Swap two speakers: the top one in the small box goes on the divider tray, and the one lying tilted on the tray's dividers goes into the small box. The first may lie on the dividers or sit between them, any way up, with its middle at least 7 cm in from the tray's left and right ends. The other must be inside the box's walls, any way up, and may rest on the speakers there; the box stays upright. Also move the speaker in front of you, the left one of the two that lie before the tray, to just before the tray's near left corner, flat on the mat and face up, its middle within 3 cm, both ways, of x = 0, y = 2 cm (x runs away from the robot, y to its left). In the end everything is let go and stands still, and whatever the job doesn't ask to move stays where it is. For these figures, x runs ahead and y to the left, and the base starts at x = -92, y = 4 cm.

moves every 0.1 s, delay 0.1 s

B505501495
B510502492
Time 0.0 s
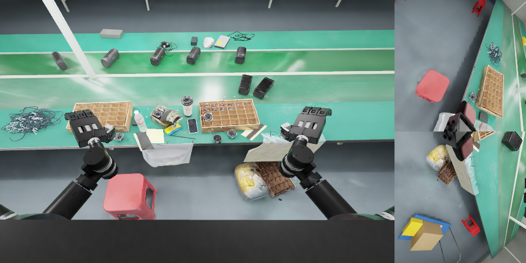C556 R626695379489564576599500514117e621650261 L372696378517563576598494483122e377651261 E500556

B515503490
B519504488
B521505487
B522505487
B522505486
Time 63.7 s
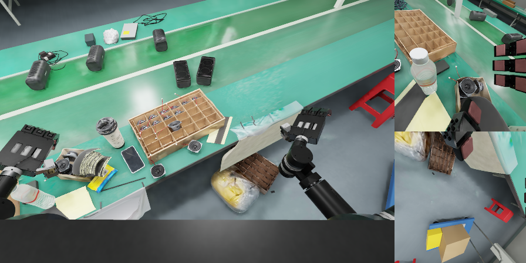C556 R625699377490564576599500513117e619654259 L348671333540583539572498431079e393650208 E500556

done
